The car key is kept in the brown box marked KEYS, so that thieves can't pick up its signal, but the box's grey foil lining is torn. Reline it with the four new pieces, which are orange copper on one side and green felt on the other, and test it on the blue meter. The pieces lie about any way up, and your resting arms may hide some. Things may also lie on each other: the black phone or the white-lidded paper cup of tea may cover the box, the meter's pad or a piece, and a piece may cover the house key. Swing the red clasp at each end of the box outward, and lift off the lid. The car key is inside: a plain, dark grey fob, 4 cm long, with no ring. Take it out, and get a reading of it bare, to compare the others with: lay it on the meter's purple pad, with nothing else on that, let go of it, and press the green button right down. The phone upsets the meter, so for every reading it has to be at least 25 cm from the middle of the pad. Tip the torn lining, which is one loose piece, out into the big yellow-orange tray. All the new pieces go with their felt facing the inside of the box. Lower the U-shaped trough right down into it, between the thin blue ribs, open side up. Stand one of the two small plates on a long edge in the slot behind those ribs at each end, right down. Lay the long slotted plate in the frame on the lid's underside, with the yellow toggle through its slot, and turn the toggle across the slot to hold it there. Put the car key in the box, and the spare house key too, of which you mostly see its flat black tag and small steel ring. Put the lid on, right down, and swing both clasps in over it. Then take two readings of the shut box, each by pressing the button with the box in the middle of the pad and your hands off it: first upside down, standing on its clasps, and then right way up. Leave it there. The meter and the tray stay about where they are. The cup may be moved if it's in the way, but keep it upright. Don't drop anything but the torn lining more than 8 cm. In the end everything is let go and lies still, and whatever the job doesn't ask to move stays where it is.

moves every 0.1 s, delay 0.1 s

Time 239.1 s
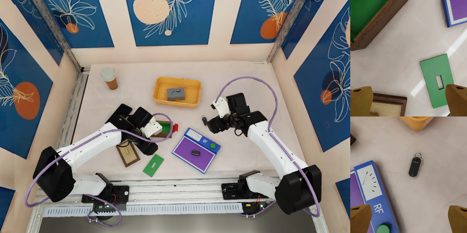C560 R544702362469582548584500554074 L468716337524596514569494428073

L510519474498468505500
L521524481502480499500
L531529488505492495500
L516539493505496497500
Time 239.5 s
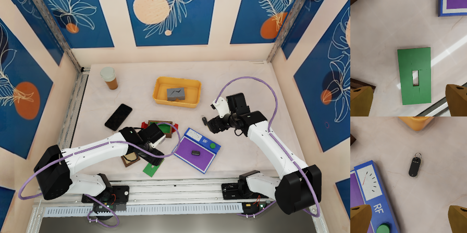C560 R544702362469582548584500554074 L473723325516598514582495443073

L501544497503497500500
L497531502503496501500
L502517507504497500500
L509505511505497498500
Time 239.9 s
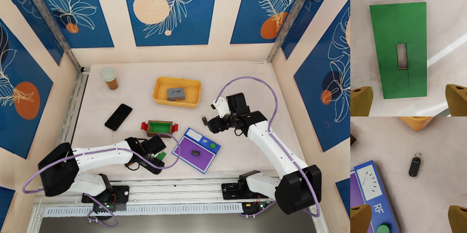C560 R544702362469582548584500554074 L471733322514598513583496444073

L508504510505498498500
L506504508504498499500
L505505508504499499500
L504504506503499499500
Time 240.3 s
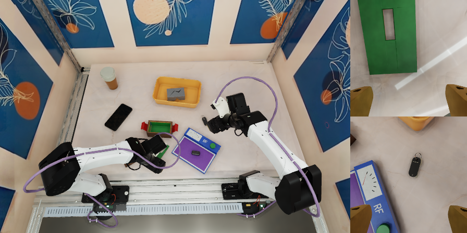C560 R544702362469582548584500554074 L472733323515598516583496445073

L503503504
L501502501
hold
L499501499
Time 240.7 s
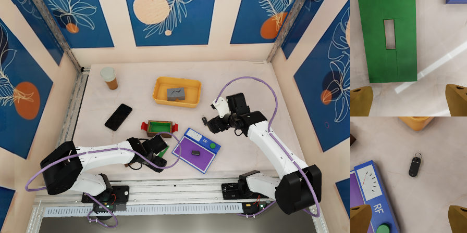C560 R544702362469582548584500554074 L473734324516597518584496445073

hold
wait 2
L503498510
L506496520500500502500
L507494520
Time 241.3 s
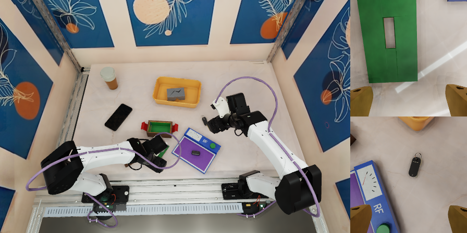C560 R544702362469582548584500554074 L473735325514597517584497445073

L512490525
L511490524
L510493524
L509493521
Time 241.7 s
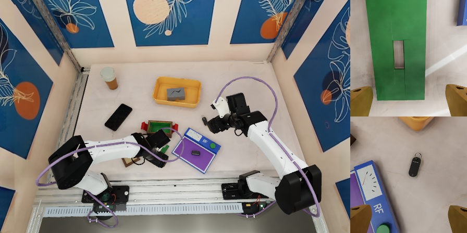C560 R544702362469582548584500554074 L475735331512598517585499447073

L509492515500502498500
L510492514500502498500
L510493514500502498500
L509494514500502498500
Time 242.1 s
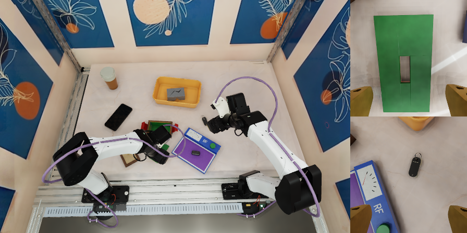C560 R544702362469582548584500554074 L476735334511598517585500447073

L508495514500502498500
L509495514500502498500
L509494514500502497500
L509493511501502497500
